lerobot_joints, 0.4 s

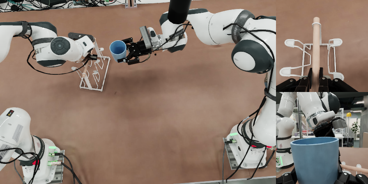R joints 32 32 8 -109 110 112 -145, 412 102 254, -20 98 -2, 98 20 -1, 72. L joints 64 18 -92 -145 69 156 -72, 456 256 174, 42 -11 -90, -24 -97 1, 16. Camera -184 28 1153, 39 -2 -92, -7 -100 -1
{"right_j1.pos": 32.0, "right_j2.pos": 32.1, "right_j3.pos": 8.4, "right_j4.pos": -109.1, "right_j5.pos": 109.7, "right_j6.pos": 111.8, "right_j7.pos": -145.4, "right_grip.pos": 81, "left_j1.pos": 64.0, "left_j2.pos": 17.9, "left_j3.pos": -92.0, "left_j4.pos": -145.2, "left_j5.pos": 68.9, "left_j6.pos": 156.4, "left_j7.pos": -71.6, "left_grip.pos": 18}

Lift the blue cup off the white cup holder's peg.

{"right_j1.pos": 32.0, "right_j2.pos": 32.1, "right_j3.pos": 8.4, "right_j4.pos": -109.1, "right_j5.pos": 109.7, "right_j6.pos": 111.8, "right_j7.pos": -145.4, "right_grip.pos": 36, "left_j1.pos": 64.1, "left_j2.pos": 17.9, "left_j3.pos": -92.1, "left_j4.pos": -145.2, "left_j5.pos": 68.9, "left_j6.pos": 156.6, "left_j7.pos": -71.6, "left_grip.pos": 54}
